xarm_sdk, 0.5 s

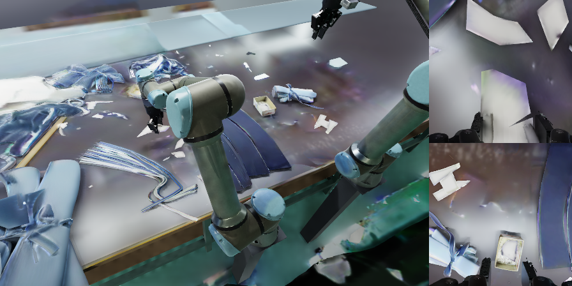R 441 -200 527, 14 0 -99, 1 100 0, 32. L 646 515 102, 0 0 -100, -79 61 0, 51. Camera -227 612 888, 61 -30 -74, -44 -90 0
right.set_servo_cartesian([441.0, -200.2, 526.7, -180.0, 7.8, 179.6])
right.set_gripper_position(306)
left.set_servo_cartesian([645.8, 514.7, 102.4, 179.7, 0.0, -127.7])
left.set_gripper_position(494)

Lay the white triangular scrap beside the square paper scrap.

right.set_servo_cartesian([440.9, -200.2, 526.7, -180.0, 7.8, 179.6])
right.set_gripper_position(311)
left.set_servo_cartesian([626.3, 427.7, 102.9, 179.8, 0.0, -123.4])
left.set_gripper_position(106)
